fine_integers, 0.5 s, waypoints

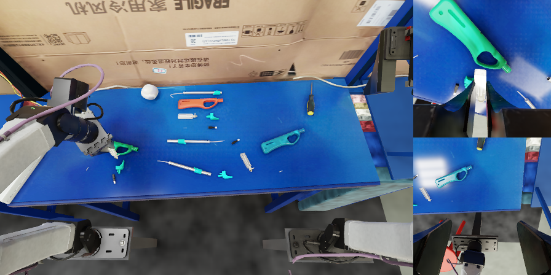R 274 -350 320, 48 0 -88, 0 -100 0, 87. L 251 285 73, 31 5 -95, 58 -81 14, 12. Camera 0 -5 702, 41 2 -91, 1 -100 -1
27438,-35027,31965,-30396,26,-7788,8700,25086,28546,7320,29002,9634,4853,1240

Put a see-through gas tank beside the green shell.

27430,-35016,31981,-30396,16,-7795,8700,26336,36253,7751,24561,18556,5674,0
